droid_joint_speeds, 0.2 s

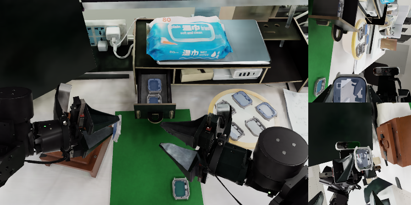R joints 33 84 31 47 -25 97, 303 -13 185, 51 85 -13, -23 -1 -97, 48. L joints -13 88 47 8 49 -61, 351 91 153, 36 -86 -36, 12 -34 93, 36. Camera 72 19 604, 59 -3 -80, -5 -100 0

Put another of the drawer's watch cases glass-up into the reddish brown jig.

[0.00, 0.00, 0.00, 0.00, 0.00, 0.00, 0.45, 0.22, 0.15, 0.32, -0.74, -0.03, 0.78, 0.71]
